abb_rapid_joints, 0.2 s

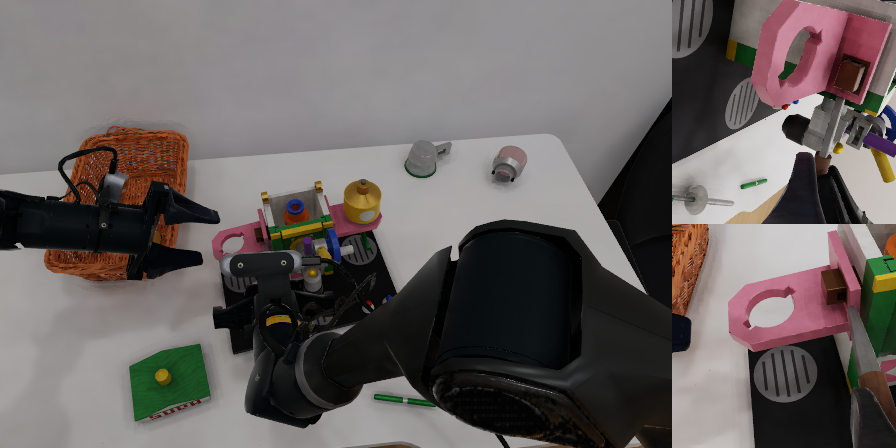R joints 65 134 -69 78 -49 -30, 340 46 135, 83 10 -55, 8 -99 -7, 12. L joints 4 128 -69 -79 62 39, 398 134 171, 14 -85 -50, 29 -45 84, 66. Camera 8 -5 695, 60 -7 -80, -11 -99 0
T_ROB_R: MoveAbsJ [64.5,134.5,-69.1,77.8,-48.9,-30.1], vmax, fine, tool0;
T_ROB_R: g_MoveTo 11.9;
T_ROB_L: MoveAbsJ [3.9,128.5,-68.5,-78.8,61.8,38.8], vmax, fine, tool0;
T_ROB_L: g_MoveTo 65.6;

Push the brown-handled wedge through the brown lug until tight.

T_ROB_R: MoveAbsJ [64.2,135.2,-70.0,77.9,-49.1,-29.5], vmax, fine, tool0;
T_ROB_R: g_MoveTo 0.0;
T_ROB_L: g_MoveTo 65.4;
